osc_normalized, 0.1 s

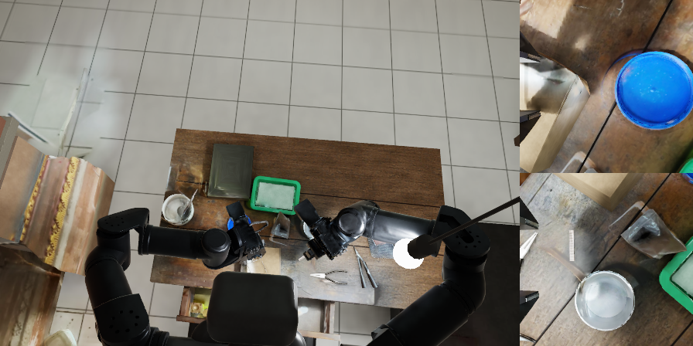R 297 -183 112, 1 1 -100, 61 -79 0, 60. L 269 20 53, -12 -6 -99, 46 -89 0, 48. Camera 57 -14 1348, 36 2 -93, 8 -100 1

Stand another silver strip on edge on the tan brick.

[0.000, 0.000, 0.000, 0.000, 0.000, 0.000, -0.13, -0.006, -0.003, -0.004, -0.005, 0.005, 0.003, 0.20]
